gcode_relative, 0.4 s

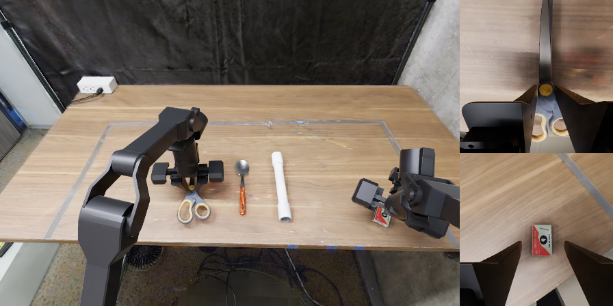R 364 -372 55, 42 -28 -86, -53 -85 1, 57. L 440 144 34, -3 1 -100, 6 -100 -1, 20. Camera 23 19 632, 68 2 -73, 2 -100 -2

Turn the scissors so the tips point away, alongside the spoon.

T1 G91 G1 X0.0 Y0.0 Z0.0 A0.0 B0.0 C0.0 S57.7
T2 G91 G1 X6.6 Y-9.0 Z-10.3 A0.0 B-0.1 C-0.6 S8.9
